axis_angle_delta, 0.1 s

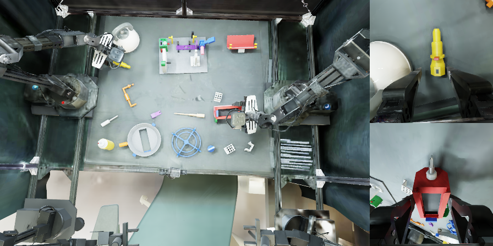R -52 -234 48, 28 54 -79, -91 -11 -39, 52. L 179 301 27, 7 -29 -95, -92 35 -17, 43. Camera -291 -28 1016, 18 0 -98, 4 -100 0

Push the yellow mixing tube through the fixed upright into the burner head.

right position: 0.0 0.0 0.0; gripper: 1.1
left position: -0.6 0.3 -0.7; rotation: 0.52 0.85 -0.02 1.0; gripper: 4.2
